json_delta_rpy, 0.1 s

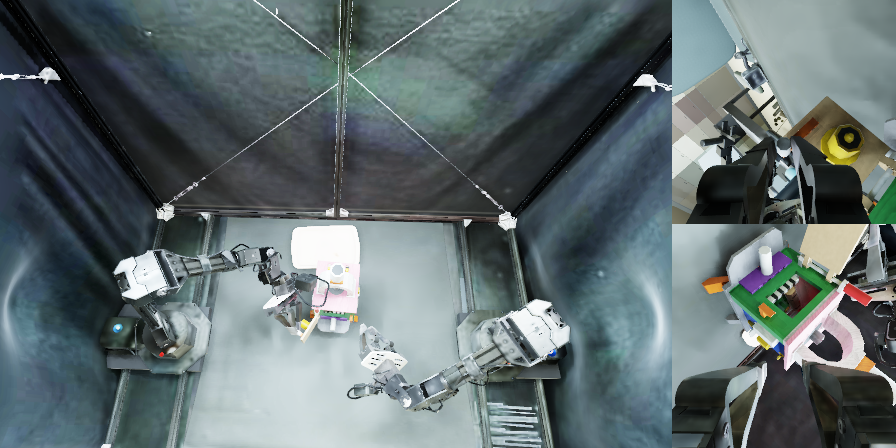R 8 -87 176, 80 42 -43, 4 68 73, 29. L 7 104 148, -78 -41 -47, 62 -37 -69, 11. Camera -212 12 1254, 44 -1 -90, 2 -100 2

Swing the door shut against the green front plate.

{"right": {"grip": 0.43}, "left": {"position": {"x": -3.0, "y": -4.4, "z": 0.2}, "rotation": {"roll": 0.0, "pitch": 0.0, "yaw": 4.2}, "grip": 0.08}}
